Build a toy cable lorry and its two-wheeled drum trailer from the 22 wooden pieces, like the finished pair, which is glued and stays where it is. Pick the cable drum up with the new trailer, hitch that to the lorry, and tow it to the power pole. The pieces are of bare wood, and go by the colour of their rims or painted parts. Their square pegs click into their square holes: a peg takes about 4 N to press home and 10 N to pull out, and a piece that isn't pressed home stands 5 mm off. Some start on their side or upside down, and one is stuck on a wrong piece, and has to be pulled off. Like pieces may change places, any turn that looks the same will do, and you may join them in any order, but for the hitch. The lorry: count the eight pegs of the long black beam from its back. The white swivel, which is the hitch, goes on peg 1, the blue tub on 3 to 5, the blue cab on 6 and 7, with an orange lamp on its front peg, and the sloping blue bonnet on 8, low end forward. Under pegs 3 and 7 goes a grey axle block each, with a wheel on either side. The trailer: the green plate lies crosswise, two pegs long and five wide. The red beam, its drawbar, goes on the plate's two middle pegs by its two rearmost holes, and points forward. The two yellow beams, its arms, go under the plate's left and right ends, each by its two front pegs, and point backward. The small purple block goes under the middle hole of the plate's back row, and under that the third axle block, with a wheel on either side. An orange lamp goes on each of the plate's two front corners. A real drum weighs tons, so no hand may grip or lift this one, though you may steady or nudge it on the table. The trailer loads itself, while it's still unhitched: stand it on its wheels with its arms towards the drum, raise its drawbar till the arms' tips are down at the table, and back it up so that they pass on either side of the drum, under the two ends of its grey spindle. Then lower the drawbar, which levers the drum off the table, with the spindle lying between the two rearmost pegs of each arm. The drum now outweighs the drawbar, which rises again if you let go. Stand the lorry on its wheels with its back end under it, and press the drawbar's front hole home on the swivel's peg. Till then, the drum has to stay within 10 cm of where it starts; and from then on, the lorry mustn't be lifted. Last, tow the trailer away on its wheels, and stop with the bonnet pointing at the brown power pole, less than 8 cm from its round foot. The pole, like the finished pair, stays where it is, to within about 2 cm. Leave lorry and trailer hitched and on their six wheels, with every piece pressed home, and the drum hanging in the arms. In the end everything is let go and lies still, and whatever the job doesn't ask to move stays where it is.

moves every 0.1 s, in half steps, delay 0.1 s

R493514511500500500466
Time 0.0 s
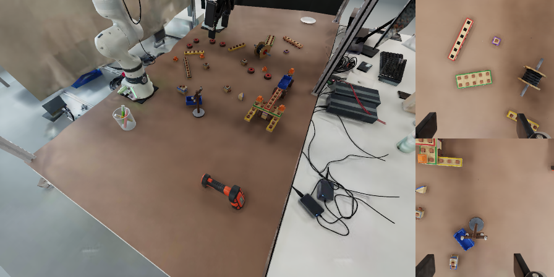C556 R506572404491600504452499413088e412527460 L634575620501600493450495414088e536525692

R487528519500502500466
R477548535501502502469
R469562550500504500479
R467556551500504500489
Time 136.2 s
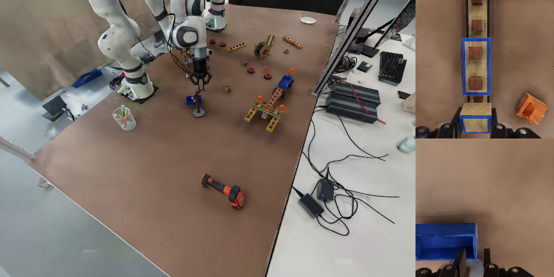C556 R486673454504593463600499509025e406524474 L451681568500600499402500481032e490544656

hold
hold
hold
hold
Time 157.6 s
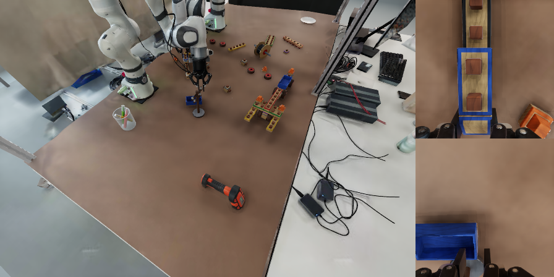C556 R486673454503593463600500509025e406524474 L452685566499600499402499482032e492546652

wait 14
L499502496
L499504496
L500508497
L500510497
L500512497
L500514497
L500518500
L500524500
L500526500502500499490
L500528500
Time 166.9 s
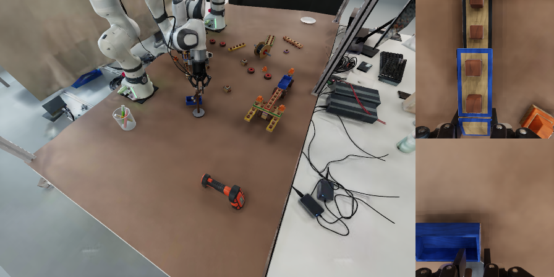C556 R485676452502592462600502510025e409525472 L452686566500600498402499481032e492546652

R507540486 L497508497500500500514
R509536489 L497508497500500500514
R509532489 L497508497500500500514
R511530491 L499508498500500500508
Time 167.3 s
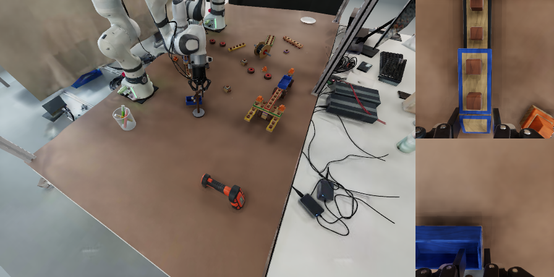C556 R484680450502592462600502509025e414526470 L452686566500600498402499481042e492547652

R509526492 L499488498
R509524492 L499468498
R509520495 L499450498
R507518496 L501440502
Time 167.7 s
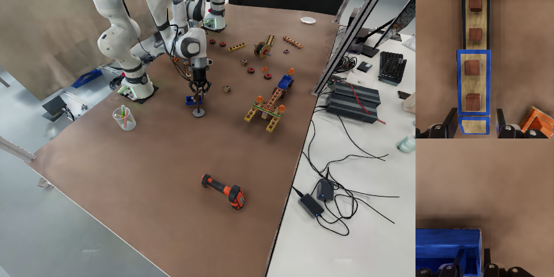C556 R485683449502592462600502509025e417528469 L451686566499600497402499481046e492546652

R507514496 L502438506
R506512498 L506442513
R506510498 L508452516506500498500
R507508499 L510460518506500498500
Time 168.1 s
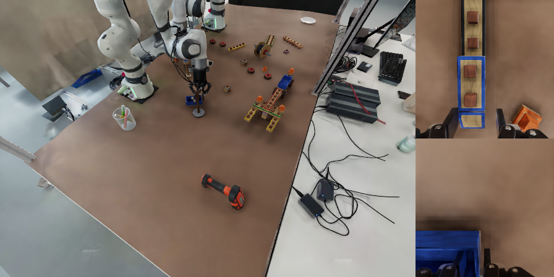C556 R485685448501592462600502509025e418528468 L450679564498600495402498481046e493544654

R506506501 L510466518506500498500
R506506501 L511466519506500498500
R504506499 L510466521507500496500
R502504499 L510466521507500496500
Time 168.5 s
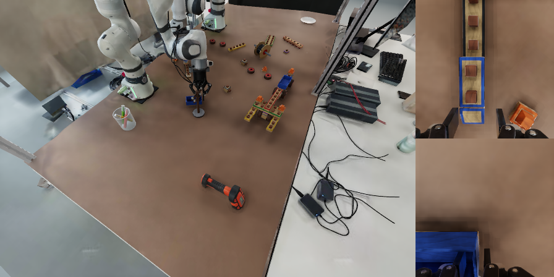C556 R485685448502593462600501509025e419529467 L450676564498600495402497481046e494543655

L510472521506500498500
L510476518506500498500
L510482518506500498500
L511486519506500498500
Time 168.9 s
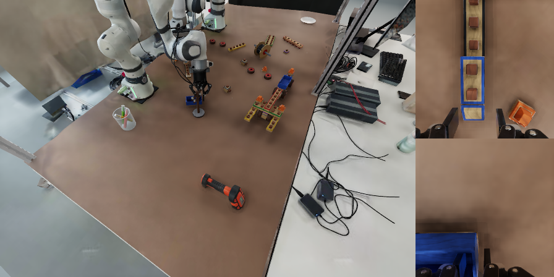C556 R486686448503593463600500508025e419529467 L450674564498600495402498481046e494542656

L511486519506500498500
L510486521506500498500
L508486516506500498500
L506488513
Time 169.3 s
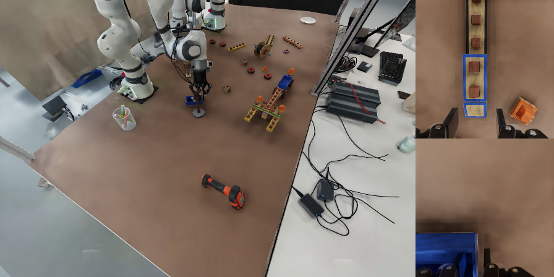C556 R486686448503593463600500508025e419529467 L451673565499600497402499481046e495541657

L504492507
L501498504
hold
L500504500
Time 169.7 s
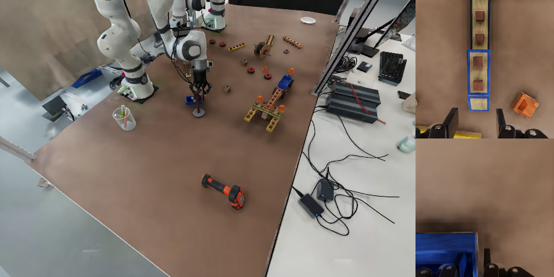C556 R486686448503593463600500508025e419529467 L452672566500600498402499481046e495540658

L499504498
L499502496
L499502496
L499502496
L499502496
L497502497
L497502497
L497502497
L499502496
L499502496
L499502496
L499502496
L499502496
R500500500500500500475 L499502496
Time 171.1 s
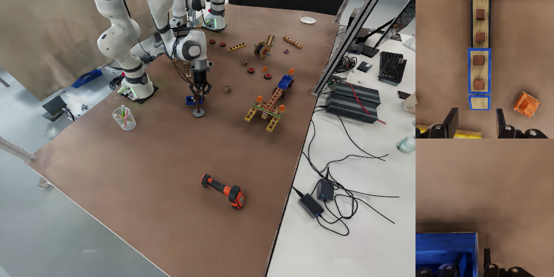C556 R486686448503593463600500508025e419529467 L452672567500600498402500481046e495540658

R500500500500500500475 L497502497
R500500500500500500479 L497502497
R500500500500500500489 L497502497
R500500500500500500495 L497502497
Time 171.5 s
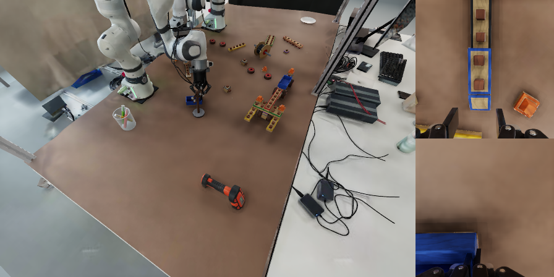C556 R486686448503593463600500508005e419529467 L452672567500600498402500481046e495540658

R500500500500500500495 L497502497
R500500500500500500495 L497502497
L497500497
hold
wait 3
